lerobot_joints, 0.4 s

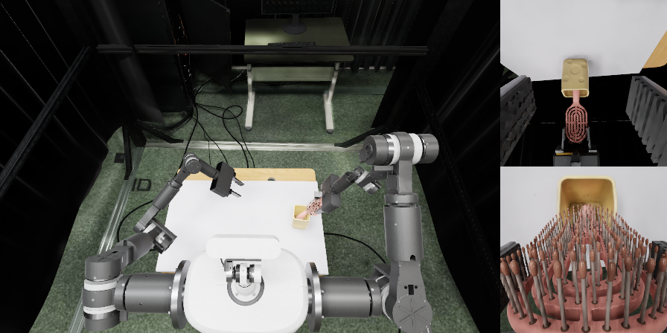R joints 32 92 -84 -103 -134 21 -122, 445 -294 220, 4 32 -95, 99 -12 0, 73. L joints -123 -89 129 -96 -57 89 -137, 518 63 213, -9 -68 -72, 99 -15 2, 56. Camera -169 -39 1387, 57 4 -82, 3 -100 -3
{"right_j1.pos": 32.0, "right_j2.pos": 92.5, "right_j3.pos": -84.1, "right_j4.pos": -103.3, "right_j5.pos": -133.6, "right_j6.pos": 21.0, "right_j7.pos": -122.1, "right_grip.pos": 91, "left_j1.pos": -123.5, "left_j2.pos": -89.5, "left_j3.pos": 129.3, "left_j4.pos": -96.0, "left_j5.pos": -56.8, "left_j6.pos": 89.3, "left_j7.pos": -136.6, "left_grip.pos": 70}

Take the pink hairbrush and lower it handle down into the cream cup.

{"right_j1.pos": 28.5, "right_j2.pos": 89.7, "right_j3.pos": -82.2, "right_j4.pos": -102.8, "right_j5.pos": -133.6, "right_j6.pos": 18.2, "right_j7.pos": -124.4, "right_grip.pos": 40, "left_j1.pos": -123.8, "left_j2.pos": -89.8, "left_j3.pos": 129.4, "left_j4.pos": -95.6, "left_j5.pos": -56.8, "left_j6.pos": 89.3, "left_j7.pos": -136.6, "left_grip.pos": 69}
